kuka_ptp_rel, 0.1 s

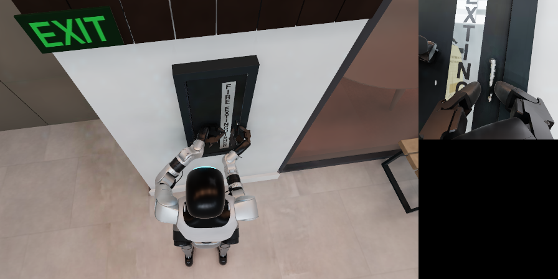R joints -26 2 3 25 9 -18 -55, 407 -143 953, 86 32 40, 29 -95 13, 19, tips -11 73 132, -11 99 127, -48 46 59. L joints -51 18 -35 0 -53 41 38, 358 -78 991, 6 -99 -11, 100 6 -1, 0, tips -1 80 122, 0 85 127, 45 45 60. Camera -199 -20 1946, 48 1 -87, -2 -100 -2

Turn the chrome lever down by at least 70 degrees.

R: PTP_REL {A1 1.81, A2 0.03, A3 0.44, A4 -2.83, A5 -0.11, A6 1.16, A7 -0.17}
R: GRIP(28.0)
R: SET_thumb({thumb_x -0.2, thumb_y -1.4, thumb_z 0.3})
